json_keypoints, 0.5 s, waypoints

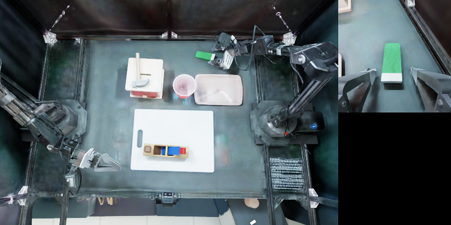R 329 -209 20, 21 68 -70, 95 -30 -1, 57. L -194 165 226, -39 -90 -21, -11 -19 98, 36. Camera -176 -12 974, 23 1 -97, 1 -100 -1
{"right": {"points": [303.8, -290.8, 103.3, 292.2, -197.2, 19.7, 365.8, -220.2, 19.3]}, "left": {"points": [-147.4, 272.5, 252.1, -197.1, 159.7, 253.6, -191.0, 170.2, 199.0]}}

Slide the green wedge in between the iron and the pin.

{"right": {"points": [300.6, -291.3, 88.3, 287.6, -197.8, 4.6, 362.2, -221.2, 3.4]}, "left": {"points": [-147.5, 272.6, 251.9, -197.4, 159.9, 253.7, -191.1, 170.4, 198.5]}}
